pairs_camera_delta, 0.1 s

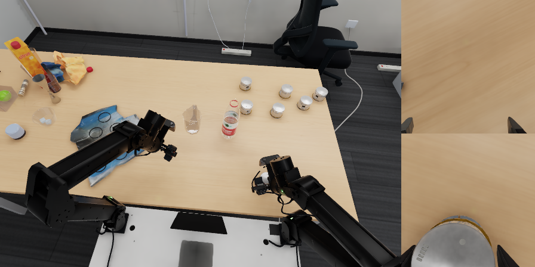R 252 180 873, -10 8 99, 97 -19 12, 61. L -144 54 883, 22 19 96, 86 43 -28, 72. Camera 867, 1 -54 -84

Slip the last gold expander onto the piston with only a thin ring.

R: position x=+0 y=+0 z=-4 rotation rx=-0.4 ry=-0.2 rz=+0.1 grip=+11 | L: position x=+0 y=+0 z=+0 grip=+1
